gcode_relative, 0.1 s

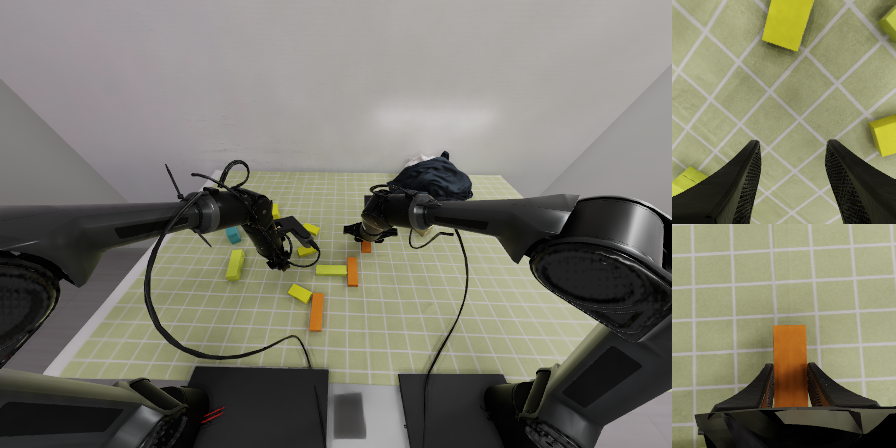R 384 -74 52, 42 -3 -90, -7 -100 0, 28. L 300 183 61, 13 3 -99, -75 -65 -11, 44. Camera 16 28 504, 68 -1 -73, -1 -100 1

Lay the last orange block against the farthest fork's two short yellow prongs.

T1 G91 G1 X2.9 Y12.9 Z0.1 A0.0 B-0.1 C0.2 S0.0
T2 G91 G1 X0.8 Y12.4 Z-0.4 A-0.6 B-0.8 C3.9 S44.4
